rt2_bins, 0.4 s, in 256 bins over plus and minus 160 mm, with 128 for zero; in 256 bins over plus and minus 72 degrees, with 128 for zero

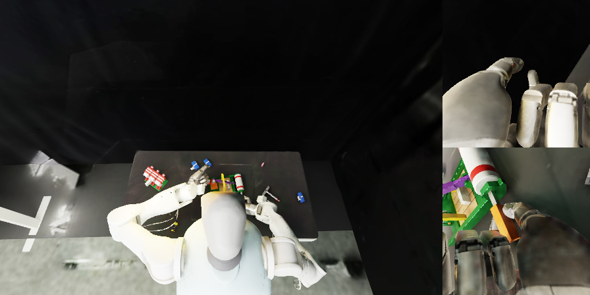R 384 -136 22, 86 18 -49, 18 -98 -5, 11, tips -33 -86 198, -30 -102 198, -18 -76 102, 2 -77 94, 20 -85 82. L 510 73 225, 60 -75 27, 33 -7 -94, 16, tips -43 87 193, -42 110 193, -20 77 100, 0 79 94, 18 86 83. Camera -91 25 1366, 54 -2 -84, -2 -100 1

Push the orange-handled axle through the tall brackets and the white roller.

0 131 129 127 128 128 128 255 128 128 128 128 128 128 128 128 128 128 128 128 128 128 128 128 128 128 128 128 128 206 128 128 128 128 128 128 128 128 128 128 128 128 128 128 128
